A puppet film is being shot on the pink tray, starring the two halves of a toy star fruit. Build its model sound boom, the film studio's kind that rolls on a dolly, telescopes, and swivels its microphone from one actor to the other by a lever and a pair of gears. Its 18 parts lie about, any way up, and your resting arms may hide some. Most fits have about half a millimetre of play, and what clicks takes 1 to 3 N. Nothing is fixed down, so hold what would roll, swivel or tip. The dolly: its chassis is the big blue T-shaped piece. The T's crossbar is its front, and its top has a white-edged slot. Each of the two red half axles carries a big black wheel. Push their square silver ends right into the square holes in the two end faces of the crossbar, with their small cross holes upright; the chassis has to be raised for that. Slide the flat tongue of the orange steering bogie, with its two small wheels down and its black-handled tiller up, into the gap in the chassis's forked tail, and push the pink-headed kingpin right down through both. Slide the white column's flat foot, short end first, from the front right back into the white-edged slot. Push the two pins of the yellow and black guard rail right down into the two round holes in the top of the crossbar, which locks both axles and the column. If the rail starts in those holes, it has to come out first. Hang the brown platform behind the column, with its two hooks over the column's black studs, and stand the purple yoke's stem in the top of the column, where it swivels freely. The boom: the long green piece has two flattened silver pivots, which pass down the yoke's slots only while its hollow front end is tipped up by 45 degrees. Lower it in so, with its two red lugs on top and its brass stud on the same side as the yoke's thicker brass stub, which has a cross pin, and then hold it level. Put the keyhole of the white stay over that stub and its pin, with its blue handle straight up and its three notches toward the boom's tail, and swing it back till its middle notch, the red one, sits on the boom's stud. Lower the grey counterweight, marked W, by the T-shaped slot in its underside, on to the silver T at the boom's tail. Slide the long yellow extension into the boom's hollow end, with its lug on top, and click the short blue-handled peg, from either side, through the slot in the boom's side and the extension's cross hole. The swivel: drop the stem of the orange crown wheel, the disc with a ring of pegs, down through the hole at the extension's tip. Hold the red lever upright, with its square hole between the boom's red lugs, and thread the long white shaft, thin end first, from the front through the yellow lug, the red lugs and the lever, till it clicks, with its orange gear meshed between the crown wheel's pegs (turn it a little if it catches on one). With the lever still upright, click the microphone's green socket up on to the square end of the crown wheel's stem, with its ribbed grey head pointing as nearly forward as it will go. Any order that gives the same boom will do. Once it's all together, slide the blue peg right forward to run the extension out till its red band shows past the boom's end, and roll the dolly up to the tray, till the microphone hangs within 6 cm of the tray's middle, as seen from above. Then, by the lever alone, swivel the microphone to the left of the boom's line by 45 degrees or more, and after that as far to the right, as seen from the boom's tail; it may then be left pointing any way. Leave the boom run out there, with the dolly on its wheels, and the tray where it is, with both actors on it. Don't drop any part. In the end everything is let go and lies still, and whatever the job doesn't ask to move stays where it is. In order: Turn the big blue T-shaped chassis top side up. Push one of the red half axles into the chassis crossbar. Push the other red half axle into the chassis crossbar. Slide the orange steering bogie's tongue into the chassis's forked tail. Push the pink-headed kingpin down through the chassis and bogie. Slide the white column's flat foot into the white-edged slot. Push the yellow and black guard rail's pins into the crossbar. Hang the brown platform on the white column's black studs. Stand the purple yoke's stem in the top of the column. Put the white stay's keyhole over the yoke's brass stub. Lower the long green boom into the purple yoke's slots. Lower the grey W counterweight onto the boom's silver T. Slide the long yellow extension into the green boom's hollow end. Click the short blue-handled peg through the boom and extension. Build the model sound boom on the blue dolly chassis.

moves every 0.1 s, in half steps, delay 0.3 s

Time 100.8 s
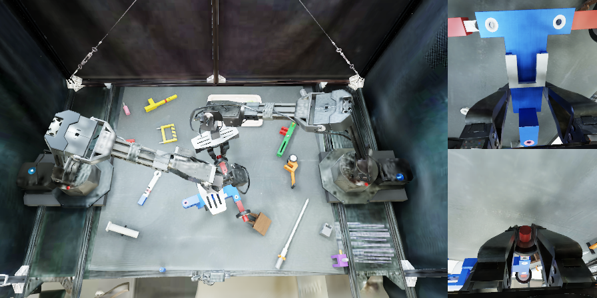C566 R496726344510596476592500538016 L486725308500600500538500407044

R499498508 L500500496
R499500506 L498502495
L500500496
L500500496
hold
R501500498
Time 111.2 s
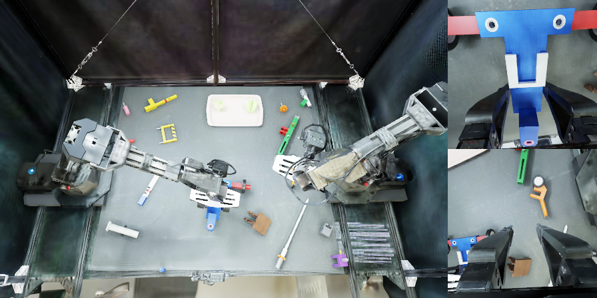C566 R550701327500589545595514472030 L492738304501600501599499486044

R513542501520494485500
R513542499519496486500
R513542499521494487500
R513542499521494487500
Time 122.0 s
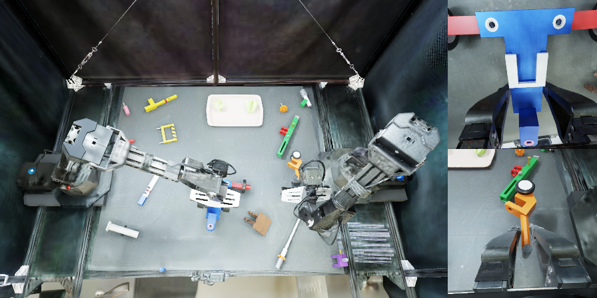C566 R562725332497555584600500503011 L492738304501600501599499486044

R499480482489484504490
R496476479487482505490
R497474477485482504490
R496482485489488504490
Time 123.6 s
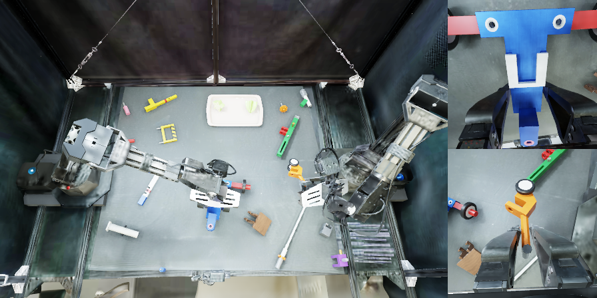C566 R561710320469574560594514532011 L492738304501600501599499486044

R475480463495490502490
R473480462497490503490
R473482462497488501490
R473482462497488501490
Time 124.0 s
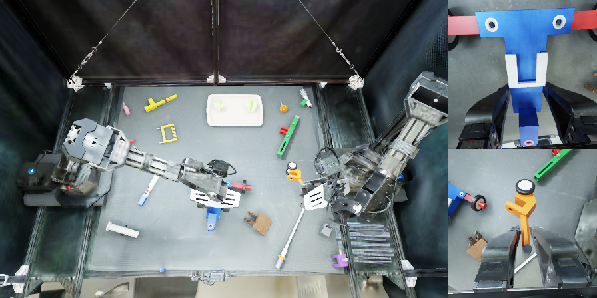C566 R560707317465576555592516537011 L492738304501600501599499486044

R473482462497490501490
R473482462497490501490
R472484464501488498490
R470486463502484496490
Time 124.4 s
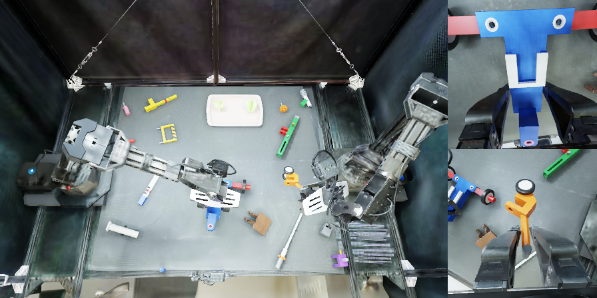C566 R556704312462577551589516542011 L492738304501600501599499486044

R468486464504484495490
R466488463504484495490
R468488469508476491490
R470490474514468487490
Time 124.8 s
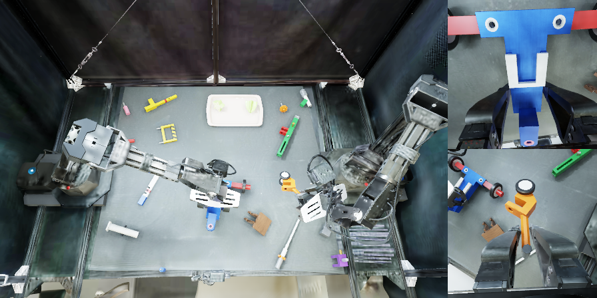C566 R554702308461578549587514547011 L492738304501600501599499486044

R470492474518464484490
R471492472516464483490
R470492474516464483490
R470492474516464483490
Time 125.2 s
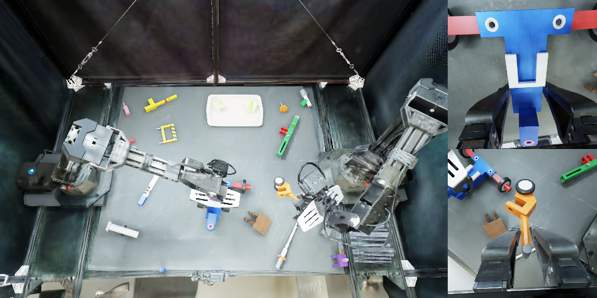C566 R550700304460578548580504560011 L492738304501600501599499486044

R470492474517462486490
R470492474517462486490
R470494474517462486490
R470492474517464486490
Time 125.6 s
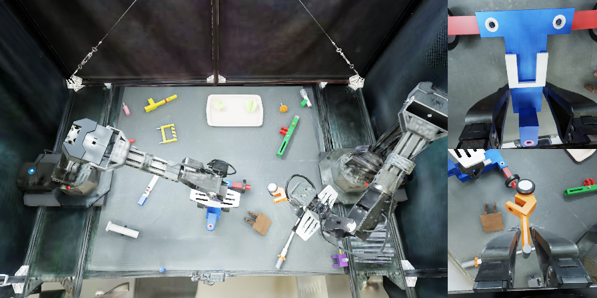C566 R547700301459578547561484578011 L492738304501600501599499486044

R470494474518464484490
R470492474515464485490
R470492474517464486490
R470492474517464486490
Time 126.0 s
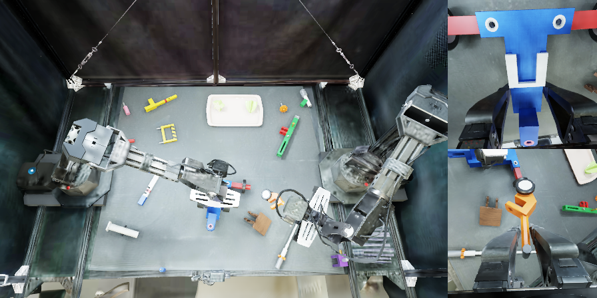C566 R544699298457577547538468587011 L492738304501600501599499486044

R470492474517464486490
R472492473515462485490
R470492474517464486490
R469492476516466487490
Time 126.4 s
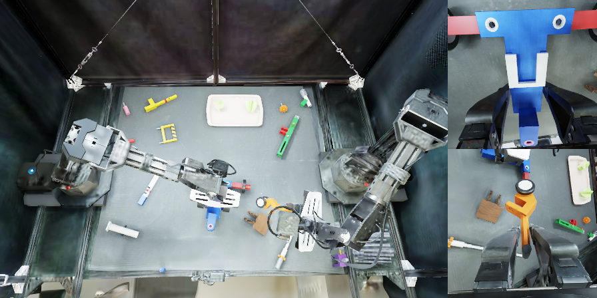C566 R541699296456577547512454588011 L492738304501600501599499486044

R474492480509476493490
R476492481507478494490
R476494479509476493490
R476492479509478493490
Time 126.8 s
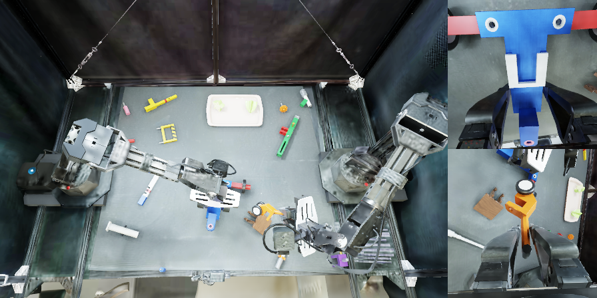C566 R539699293455577546489444582011 L492738304501600501599499486044

R476492479509480495490
R478492480509480495490
R478492480509480495490
R480492481506482496490
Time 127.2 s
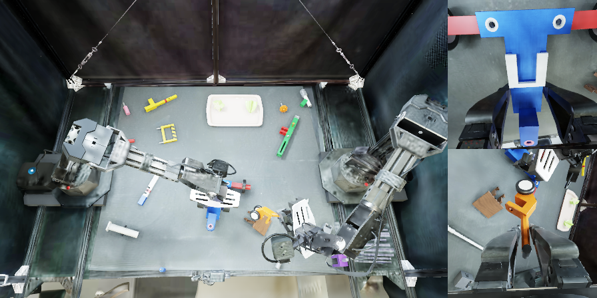C566 R537698292454576545472439574011 L492738304501600501599499486044

R480492481506482496490
R480494481506482496490
R478492480506482496490
R479492478506482496490
